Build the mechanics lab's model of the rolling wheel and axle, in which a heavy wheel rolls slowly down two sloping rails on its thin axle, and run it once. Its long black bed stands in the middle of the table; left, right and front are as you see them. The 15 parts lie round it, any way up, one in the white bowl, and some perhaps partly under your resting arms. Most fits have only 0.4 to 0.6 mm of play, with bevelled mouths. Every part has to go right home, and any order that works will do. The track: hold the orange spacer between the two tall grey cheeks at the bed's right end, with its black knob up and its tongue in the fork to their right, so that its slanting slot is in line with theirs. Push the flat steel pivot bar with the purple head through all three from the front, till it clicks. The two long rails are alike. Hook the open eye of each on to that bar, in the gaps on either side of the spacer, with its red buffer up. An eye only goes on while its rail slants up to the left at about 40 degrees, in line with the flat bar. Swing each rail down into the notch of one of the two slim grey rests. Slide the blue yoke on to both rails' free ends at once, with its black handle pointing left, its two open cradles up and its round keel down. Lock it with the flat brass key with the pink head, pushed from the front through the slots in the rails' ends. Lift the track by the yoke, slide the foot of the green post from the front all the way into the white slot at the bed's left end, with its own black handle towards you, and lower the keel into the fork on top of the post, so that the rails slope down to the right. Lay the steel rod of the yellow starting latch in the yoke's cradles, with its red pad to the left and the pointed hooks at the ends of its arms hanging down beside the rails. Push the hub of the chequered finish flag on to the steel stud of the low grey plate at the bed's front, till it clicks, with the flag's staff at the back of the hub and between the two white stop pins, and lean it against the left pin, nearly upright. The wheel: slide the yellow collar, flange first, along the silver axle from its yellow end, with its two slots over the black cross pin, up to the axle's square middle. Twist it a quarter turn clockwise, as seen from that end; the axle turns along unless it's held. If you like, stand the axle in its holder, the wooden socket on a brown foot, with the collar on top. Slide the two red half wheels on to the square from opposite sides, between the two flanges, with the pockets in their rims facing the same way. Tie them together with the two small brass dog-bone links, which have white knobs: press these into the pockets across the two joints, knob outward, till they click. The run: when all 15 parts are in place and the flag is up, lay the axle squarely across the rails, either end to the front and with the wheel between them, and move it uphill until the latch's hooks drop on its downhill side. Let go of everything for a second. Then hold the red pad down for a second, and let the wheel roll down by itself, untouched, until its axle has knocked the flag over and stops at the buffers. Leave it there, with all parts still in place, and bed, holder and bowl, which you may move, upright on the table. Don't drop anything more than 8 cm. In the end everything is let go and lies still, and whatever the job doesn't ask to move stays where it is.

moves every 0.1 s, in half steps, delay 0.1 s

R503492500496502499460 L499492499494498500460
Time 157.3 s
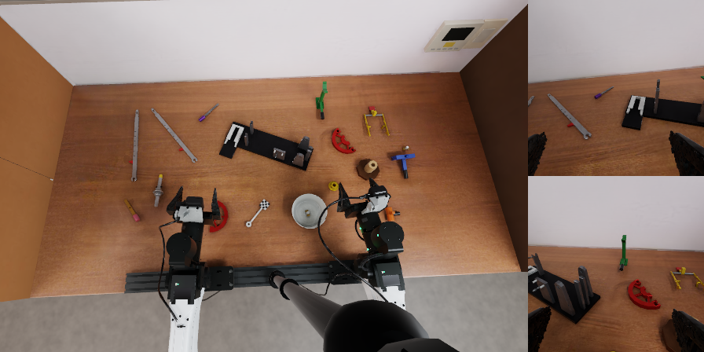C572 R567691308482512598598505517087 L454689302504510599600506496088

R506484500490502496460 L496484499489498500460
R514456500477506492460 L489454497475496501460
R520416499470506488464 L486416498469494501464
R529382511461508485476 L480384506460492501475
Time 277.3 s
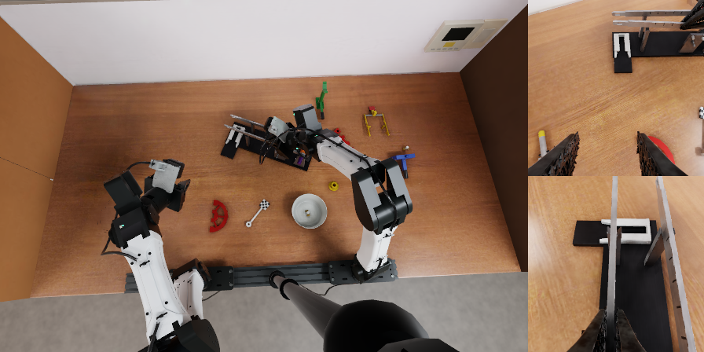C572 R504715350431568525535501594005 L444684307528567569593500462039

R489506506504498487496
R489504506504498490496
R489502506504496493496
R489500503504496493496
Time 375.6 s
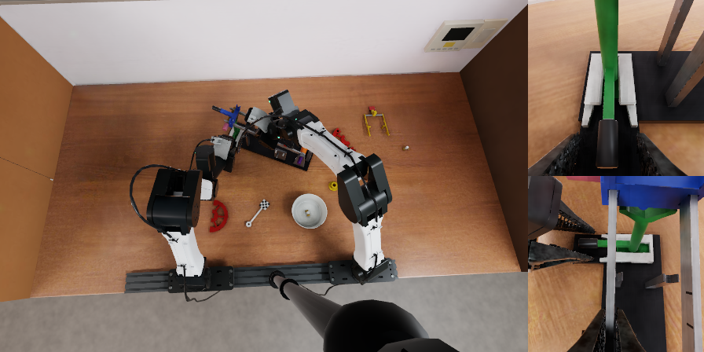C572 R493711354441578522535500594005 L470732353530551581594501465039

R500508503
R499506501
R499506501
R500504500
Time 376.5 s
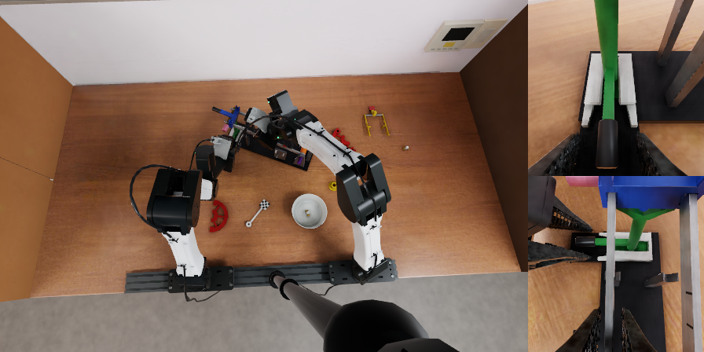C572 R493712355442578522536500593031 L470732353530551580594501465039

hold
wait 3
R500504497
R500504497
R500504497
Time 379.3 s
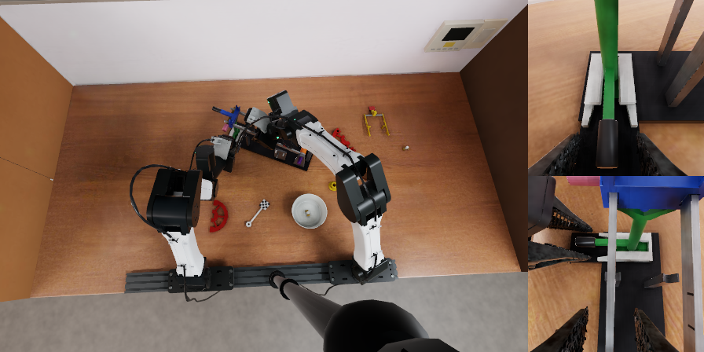C572 R493712355442578522536500593031 L470732353530551581594501465039

hold
R508494500 L497498497
R516488501 L493496493
R525470497 L488488481
R534452491 L484480468
R545434504504506504500 L473464453499500501500
R554412521512510508500 L462446447499500501500
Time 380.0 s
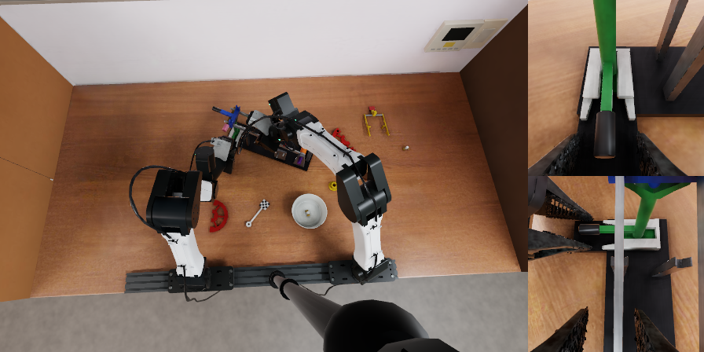C572 R497714352445581519538504593031 L468732350529554579594501465039

R560406538514514508500 L439420456497502506500
R569414543512518508500 L427406464495504509500
R579430553512524508500 L418384455497508509500
R598432571516532507500 L420362454502510510500
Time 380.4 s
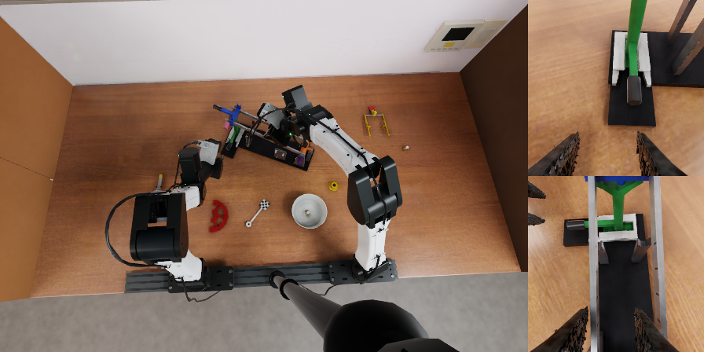C572 R504707355443579522542506590032 L456723341525565572595499469039

R625442586518542504500 L431348442509514508500
R651452602521550501500 L443346432512514508500
R648476580517548502500 L462358415511516505500
R642494566513546504500 L475366404510514504500
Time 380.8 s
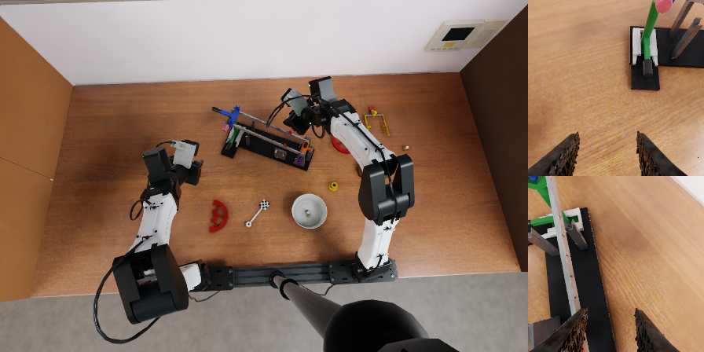C572 R526706370449576540563501578032 L444703327524570567595498468039

R650502554511548505500 L492380404513514501500
R663498552513550504500 L503390409516514501500
R672502542513554504500 L511416433516512501500
R672500534513552504500 L512436456516512501500
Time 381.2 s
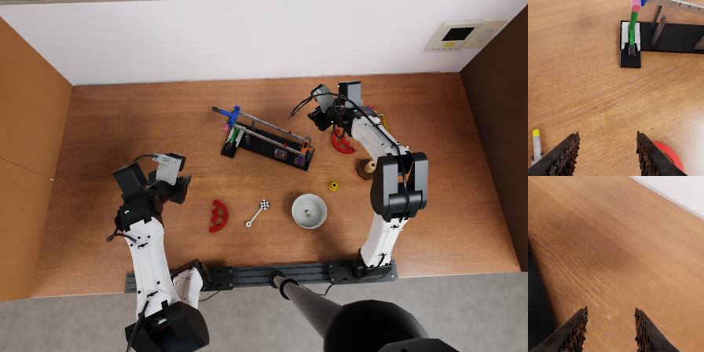C572 R550713379459573556580500560032 L442689310525571566594498466039

R672500520511552505500 L511460480513510501500
R673500512513552504500 L508474491511508500500
R674500500513552504500 L508478497510506498500
R672500490513552504500 L506480497510504498500
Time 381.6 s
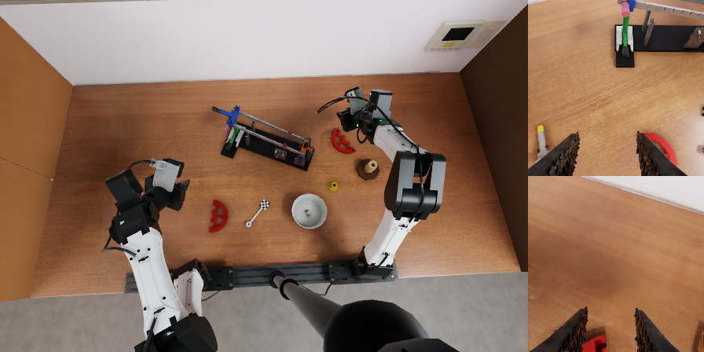C572 R578718381475568568594500535032 L443686308526570567593499464039

R657498483511548503500 L506480497508504500500
R642498481511544503500 L506480497508504500500
R613500489510536501500 L506484497507504498500
R595508496507530501500 L504488498
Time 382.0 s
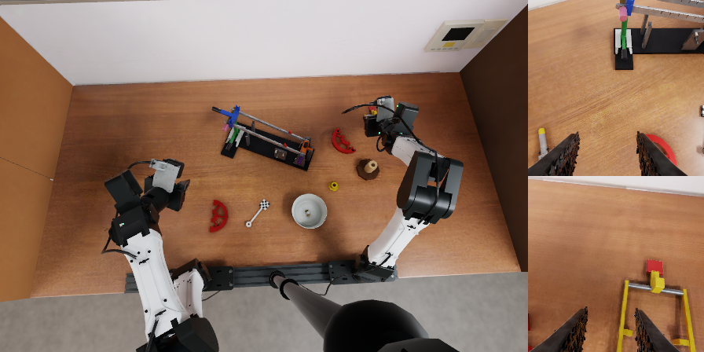C572 R601721378490564576599500512032 L443684308527568568593500463039

R556518514506520500500 L503494500
R525530526501512501500
R512520528500506500500
R516496532506506497500
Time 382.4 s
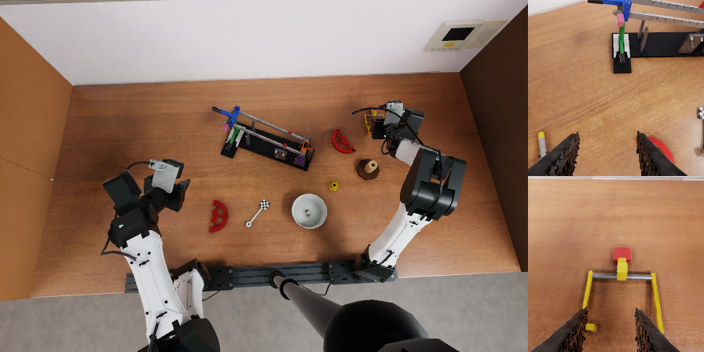C572 R607729378494566575600503505032 L444683308528567569592500462039

R515470534511504494500
R514464529511502494500
R511468524508502494500
R511468524508502494500
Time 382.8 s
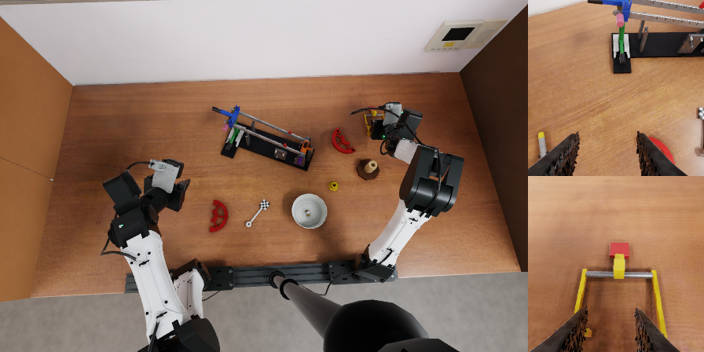C572 R607729379495565576600502504032 L444683308528567569592500462039

R511470524508502494500
R511470524508502494500
R508476518507502496500
R505486510
R503492506
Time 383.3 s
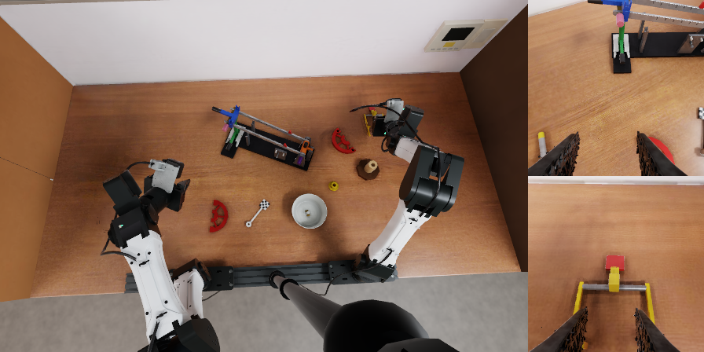C572 R608726382497563578600500504032 L444683308528567569592500462039

R502492504
R500494503
hold
hold
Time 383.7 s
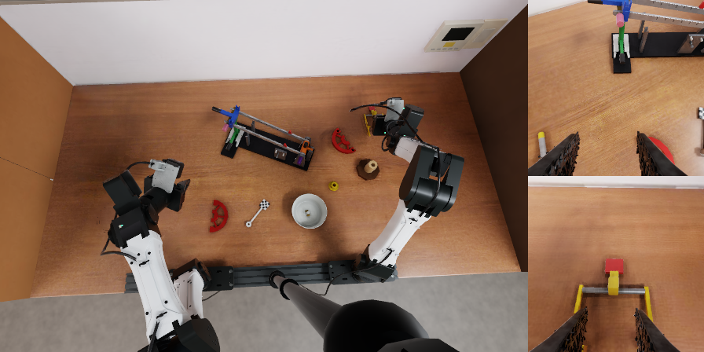C572 R608726382497562578600500504032 L444683308528567569592500462039

hold
R500502503
R500504508
R502514518
R501526523
R500532517
R499532513
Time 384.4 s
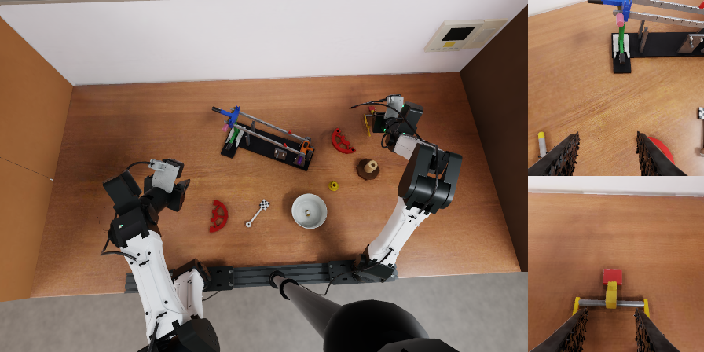C572 R608727386497561579600500504032 L444683308528567569592500462039

R499524513
R500520514
R499520513
R500520511
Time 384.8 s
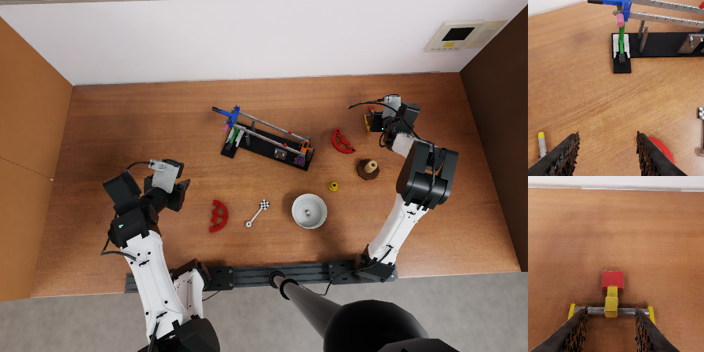C572 R608730388497561579600500504032 L444683308528567569592500462039

R499522510
R500522508
R500518506
R500514500
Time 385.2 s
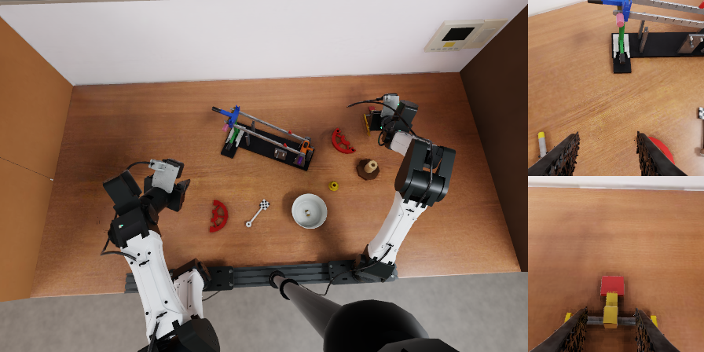C572 R608731390497562579600500504032 L444683308528567569592500462039

R500510500
R499510499
R500510500
R500510497
R500510497
R500508497
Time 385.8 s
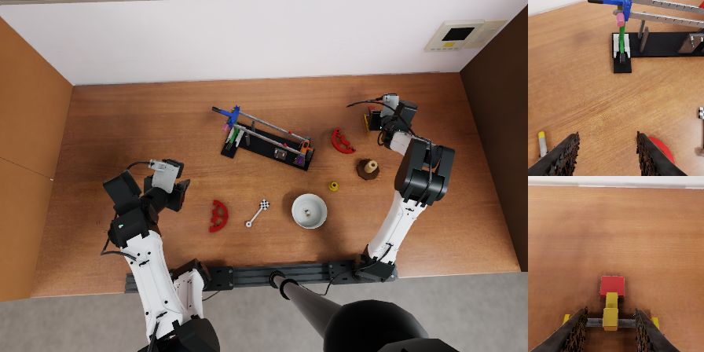C572 R608732390497562579600500504032 L444683308528567569592500462039

R501506499
R501504499
hold
hold
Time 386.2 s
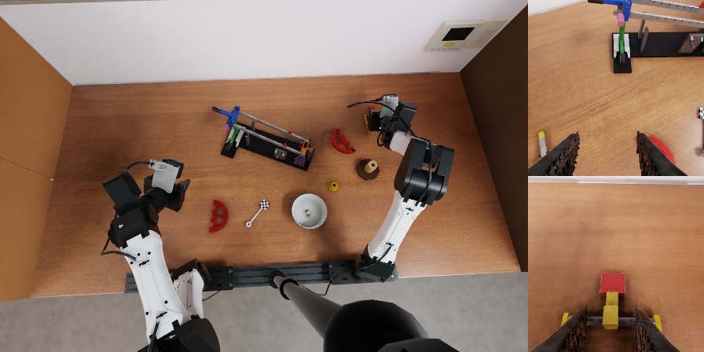C572 R608733390497562578600500504032 L444683308528567569592500462039

hold
R500500500500500500468
R500500500500500500468
R500500500500500500490
R500500500500500500491
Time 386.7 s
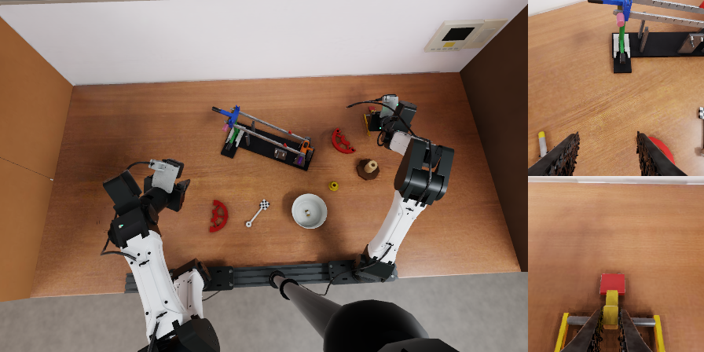C572 R608733390497562578600500504010 L443683309528566569592501462039

R500500500500500500491
R500500500500500500491
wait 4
R500494500 L500498517503504503500
R501490499 L500496535506508506500
R501472499 L495496584513518510500
R501456499 L496498620520526514500
R473436508503492500491 L507510647524532515500
R442418517507484501491 L520520657526536516500
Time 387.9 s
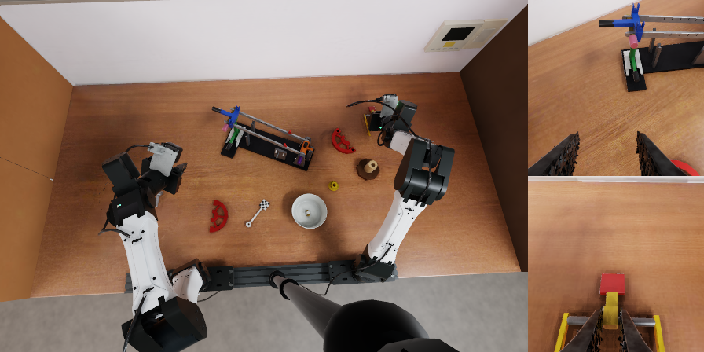C572 R607732389496565576600501504010 L441682330531559575587515453039

R395404532513472501491 L538532657526538516500
R354388546520462502491 L549542654529540516500
R331378544524454504491 L556546627526536513500
R323380536524452506491 L556548603520532511500
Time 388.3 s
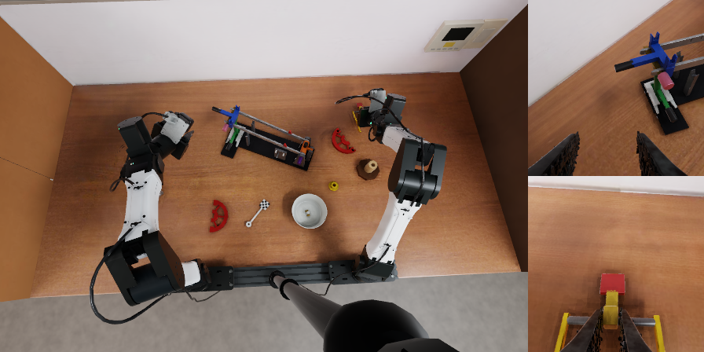C572 R588727394484563576598502519010 L445687354538551577577530443039

R325384522524452506491 L548536565513524507500
R328386513524450506491 L539524543510520504500
R326386500523450508491 L529514519507514501500
R326384492523450508491 L521508509506510500500
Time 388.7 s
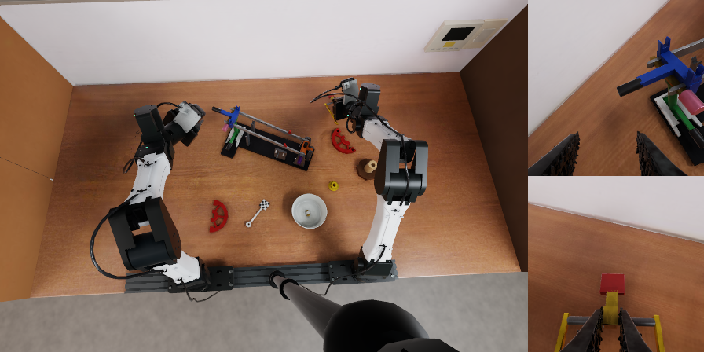C572 R560719397464558574591504541010 L449692363542548577571536439039

R325380481524450509491 L521508504503508500500
R327380473524450509491 L521510501501508499500
R331380461523448511491 L520512499499508499500
R333380452523448511491 L518512501499508499500
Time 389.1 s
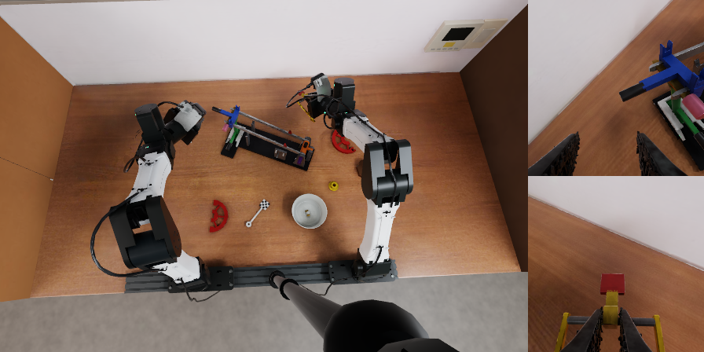C572 R532711394445552566579505561010 L449691363542547578570537439039

R341380443523450511491 L516512501499506499500
R348380439522452512491 L511508500
R360384433522454512491 L506502500
R368384430522456512491
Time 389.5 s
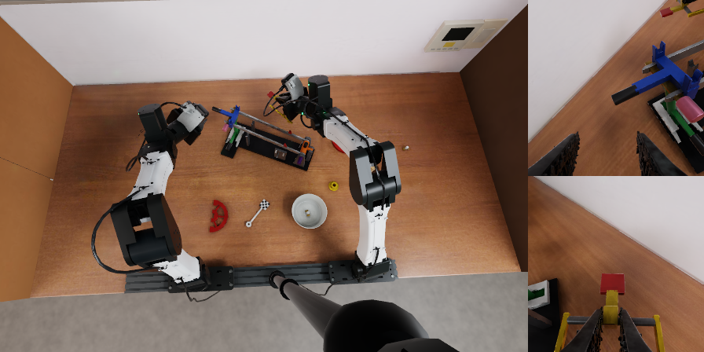C572 R507703386429546553562506578010 L451692364545547576569537437039

R384390428520460511491
R398394431519462512491
R416400437519468512491
R429406444517470511491
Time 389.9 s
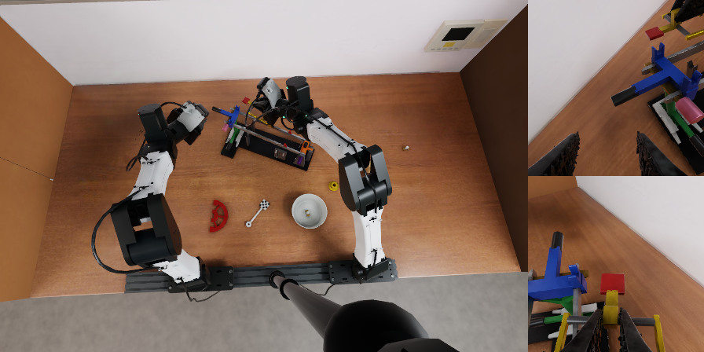C572 R489697376419542542548505588010 L451692364545547576569537437039

R442418451516476509491
R446424455516476509491
R456444459513480510491
R455456460513480510491
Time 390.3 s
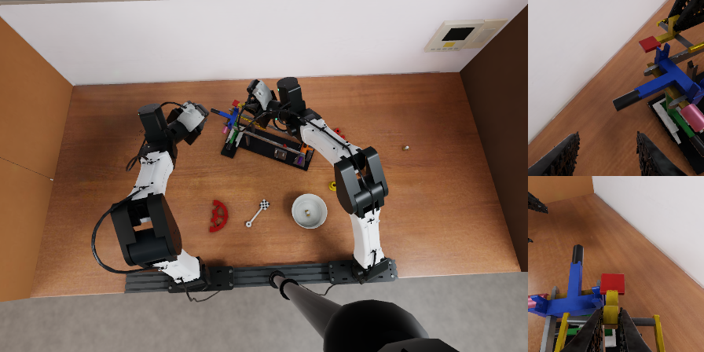C572 R483694373416539539543503590010 L451692364545547576569537437039

R456466459512482508491
R467482466506484506491
R488492478503490503491
R497496486503494503491
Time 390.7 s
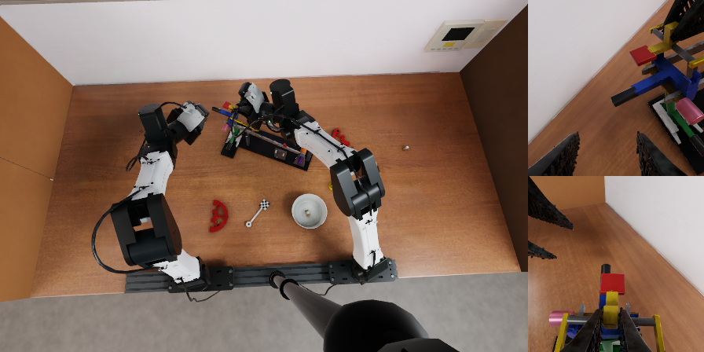C572 R478692370414536535538501592010 L451692364545547576569537437039

R501496487501494501491
R502502486500494500491
R502504486499494499491
R502504486499494499491
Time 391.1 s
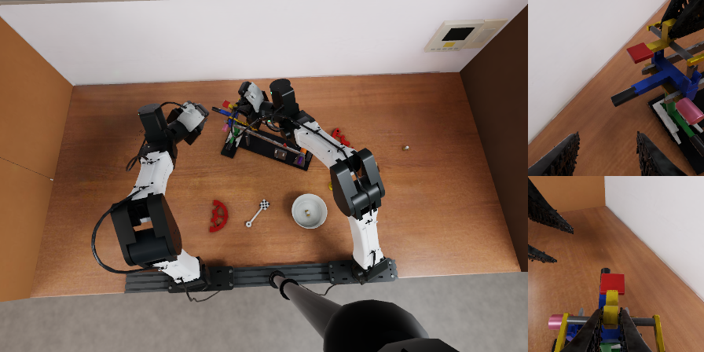C572 R477691370413534536538500592010 L451692364545547576569537437039

R502504486500494500491
R502504486
R501498490
R500488494
R501486499
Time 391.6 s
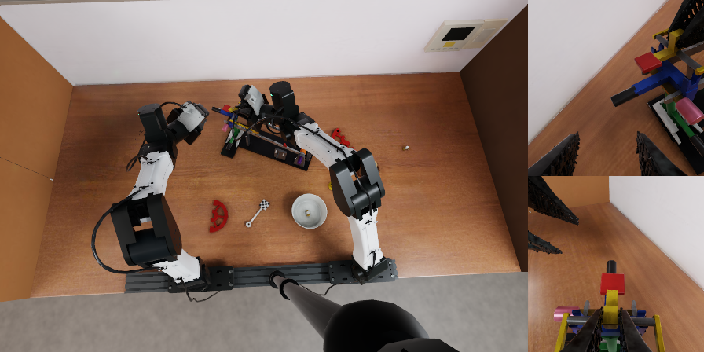C572 R477694368413536533536501593010 L451692364545547576569537437039

R501486499
R500486500
R500484500
R501484501
R501486501
R500488500
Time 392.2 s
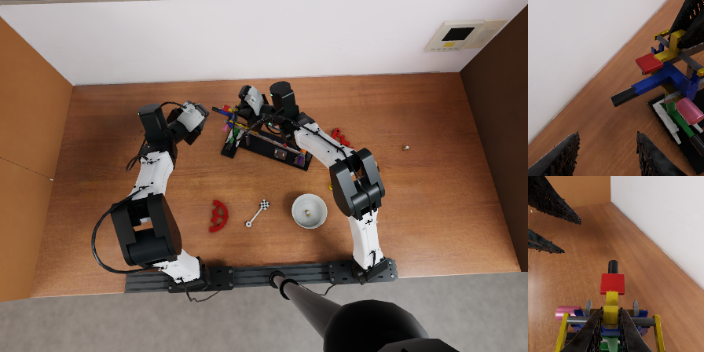C572 R477693368412535533536501593010 L451692364545547576569537437039

R500492500
hold
hold
hold
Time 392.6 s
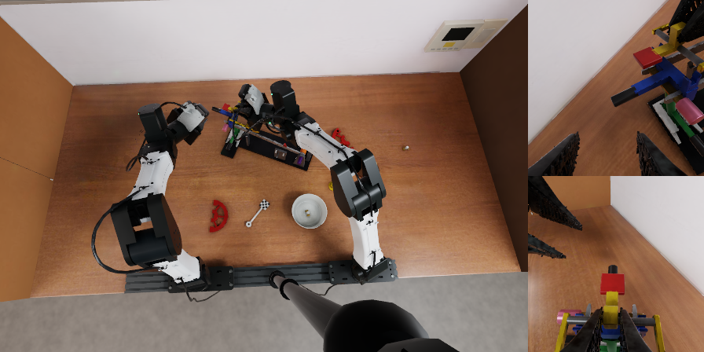C572 R477692368412534533536500593010 L452692364545547576569537437039

hold
R497504500
R497506500
R496508502499500499491
R496510502
R496514502
R494516503
R494518503
R494518503
R494520503
R496520502
R496520502
R496520502
R496520502
R496520502
R496520502
R496520502
R497520503
R500518503
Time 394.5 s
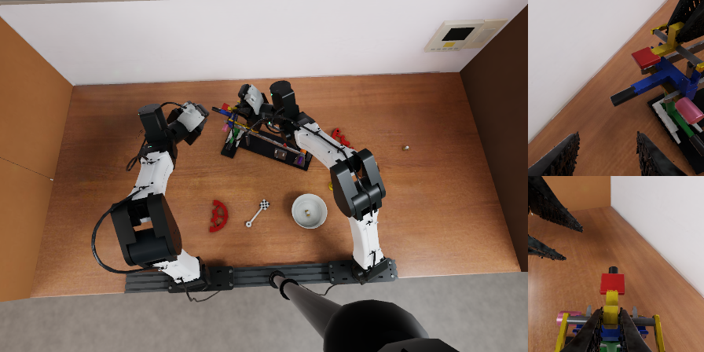C572 R477693368412534533535500594010 L452692363545547576569537437039

R500508503
hold
hold
hold
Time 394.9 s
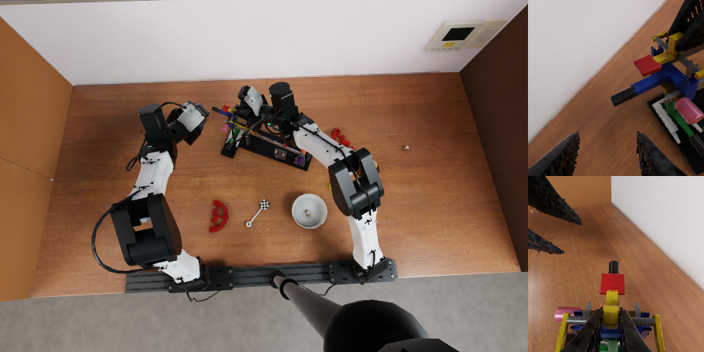C572 R477695368412535533536501593010 L452692363545547576569537437039

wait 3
R500502503
R500504503499500499491
R499508501
R499510501
R499510501499500499491
R499512501
R499510501
R500510503
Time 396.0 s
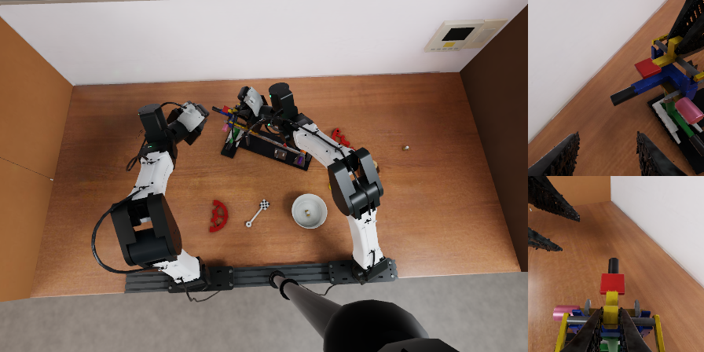C572 R477696368413536533535501593010 L452692363545547576569537437039

R500506503
hold
R500504503
hold
hold
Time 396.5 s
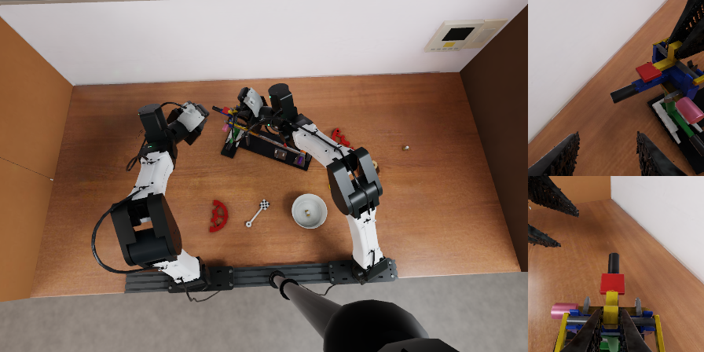C572 R477697368413537532535502593010 L452692363545547576569537437039

R501496501
R501496501
hold
R501496501
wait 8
R500498500499500501517
R500498500499500501517
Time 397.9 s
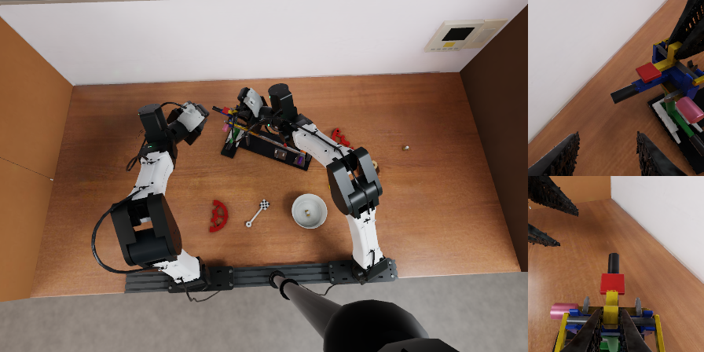C572 R477697368413536533535501594012 L451692363545547576569537437039

R500498500499500501513
hold
hold
hold
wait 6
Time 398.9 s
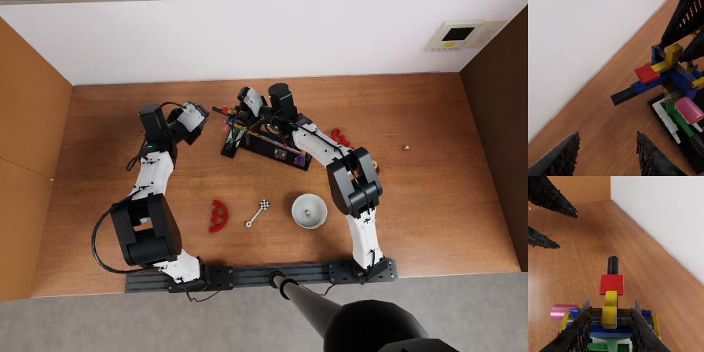C572 R477696369413536533536501593025 L451692363545547576569537437039

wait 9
R507500498 L510490498491500495500
R514496500 L520482497483498489500
R528492494 L548450485463492481500
R542486488 L567408481450486474500
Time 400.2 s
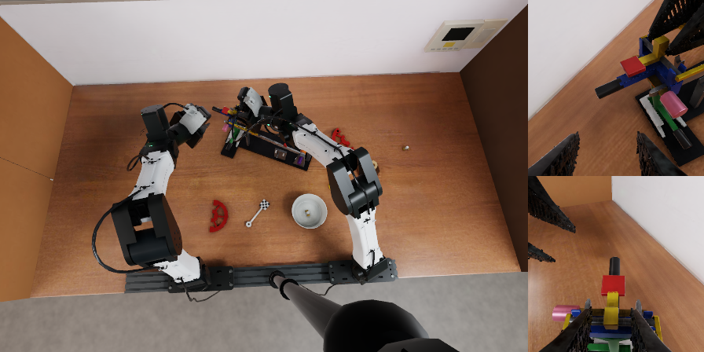C572 R477697368412536531535503594025 L455696360547557567570522432039

R569470488503504497500 L584420461437478473500
R585440489507506498500 L588444445430470475500
R606430496507512496500 L577494430426466482500
R617430498507514493500 L567524429429464491500
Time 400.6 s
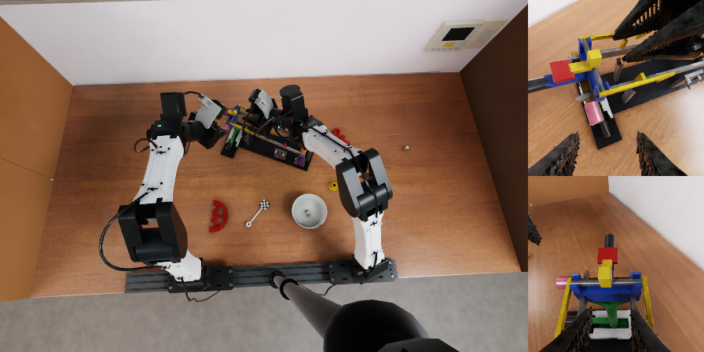C572 R489695367414539534539505592025 L472693347551576539576482437039

R639434496505520489500 L557546422426460499500
R653436490507522487500 L554560411421460505500
R662438477505524486500 L547562401421458513500
R665440469507526484500 L538558396423460520500
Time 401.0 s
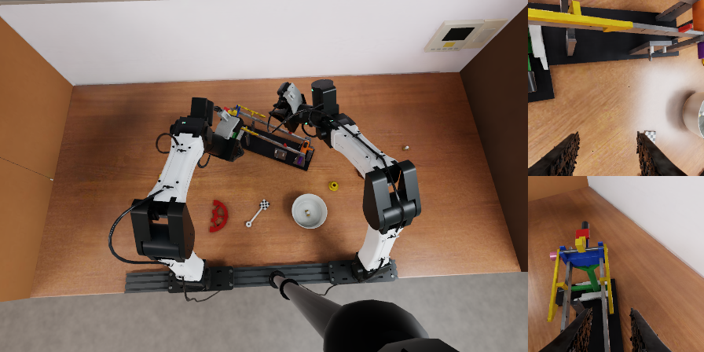C572 R514688366422545544551506586025 L483703330545589509584461462039

R660450453505526483500 L527554379422458533500
R656458444502526483500 L519558364416458545500
R651470428501528482500 L508558361422460556500
R648476420501528482500 L499556367429462563500
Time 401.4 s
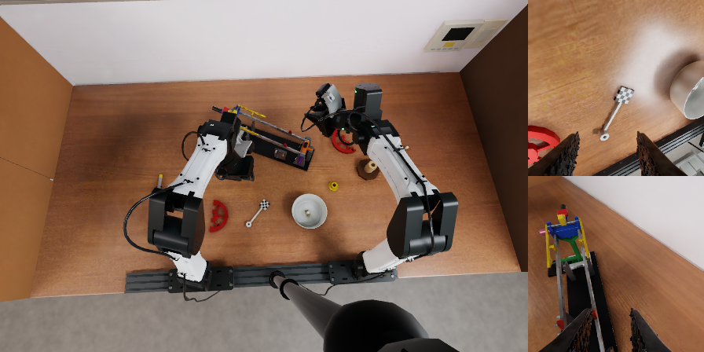C572 R540681357433552553565505576025 L489712308528592473595469492039

R640486404499530480500 L489550390446468559500
R633492395497530480500 L485548408460472553500
R620506382494530480500 L486544437477480536500
R611512377494530480500 L488544455486486523500
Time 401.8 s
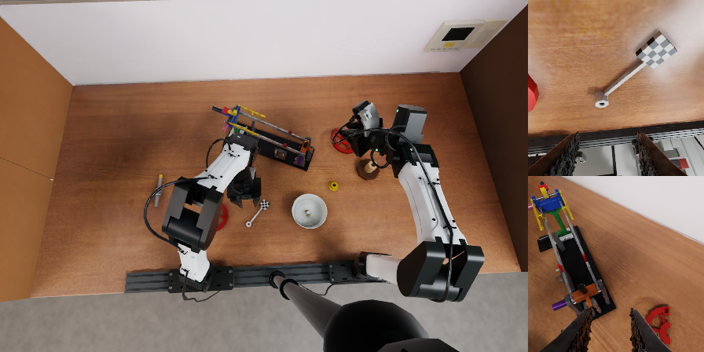C572 R563679340447559561578505563025 L489721291508587452600495508039

R591524375492528482500 L492534476496490513500
R577530378492526482500 L495522485497494509500
R551530405494518483500 L497508492499496507500
R535526434495512485500 L496504496
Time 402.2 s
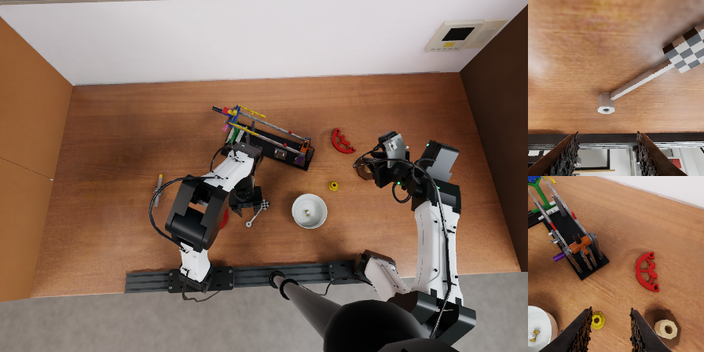C572 R577682318462565566588503548025 L488725288507587451599498511039

R519518463497504489500 L496502499
R512516478497502492500 L494502497
R507512487497500494500 L496502499
R504512490497500494500 L496502499
